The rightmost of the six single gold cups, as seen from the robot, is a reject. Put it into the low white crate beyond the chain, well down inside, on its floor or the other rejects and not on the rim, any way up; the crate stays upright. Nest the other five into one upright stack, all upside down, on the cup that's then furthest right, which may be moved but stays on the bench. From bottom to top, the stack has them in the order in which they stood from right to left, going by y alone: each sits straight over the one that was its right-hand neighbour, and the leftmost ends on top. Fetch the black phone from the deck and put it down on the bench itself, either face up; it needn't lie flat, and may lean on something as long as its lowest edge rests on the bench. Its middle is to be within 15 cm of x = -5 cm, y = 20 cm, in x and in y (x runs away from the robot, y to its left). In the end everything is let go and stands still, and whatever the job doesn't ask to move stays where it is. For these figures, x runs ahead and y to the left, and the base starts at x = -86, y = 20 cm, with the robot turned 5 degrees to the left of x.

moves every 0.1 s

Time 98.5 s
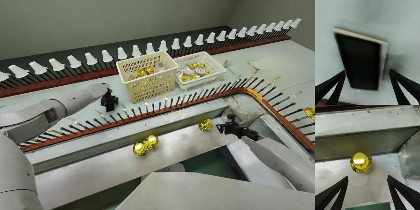C558 R621682320488577563598501518079e656599189 L394687366486599495597515521089e384580276 E500558

L500500500500500500500 B500500500
L500500500
L498500498
L500495504
L500494505
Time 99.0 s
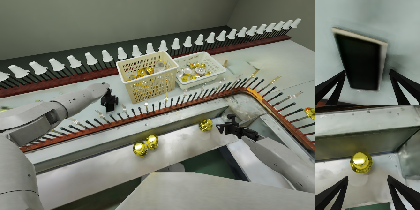C558 R621682320488577563598501518079e656599189 L394688365486599494597515522089e384583275 E500558

L500494505e499492503
L499494503
L497495501e498503495
L497496502e498507493
L495502496
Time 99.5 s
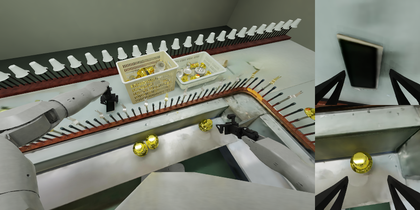C558 R621682320488577563598501518079e656599189 L394685368487599496597514522089e384583275 E500558

L491504492
L491499497
L493497500
L494497501e497499497
L495496501e498500497
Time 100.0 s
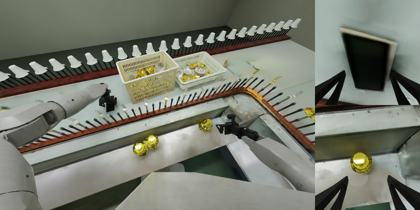C558 R621682320488577563598501518079e656599189 L390688365486599494597515521089e383582274 E500558

L496496501e498500496
L498497501e498501496
L499497501e498502497
L499498501e499502497
L499498501e499503497
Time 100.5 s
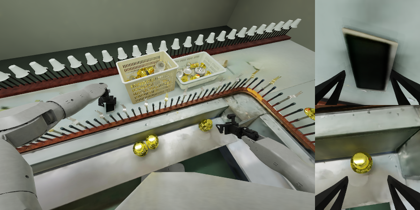C558 R623678323488577563598501518079e658595192 L392683368485599494596516521089e385577277 E500558

hold
hold
hold
hold
hold
